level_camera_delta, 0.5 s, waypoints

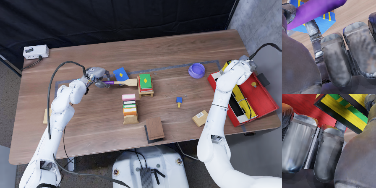R 500 868 567, 0 99 12, -94 4 -33, 28, tips -52 -146 239, -49 -184 239, -25 -147 137, -3 -149 134, 15 -155 126. L -179 930 522, 22 98 2, -14 1 99, 14, tips -67 155 224, -70 181 226, -35 153 129, -16 156 127, 5 164 120. Camera 1038, 0 90 44, 100 0 0

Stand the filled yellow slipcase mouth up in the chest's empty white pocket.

R504501503502501502472t500501500i500500500 L500500500500500500486t500499500i500499500
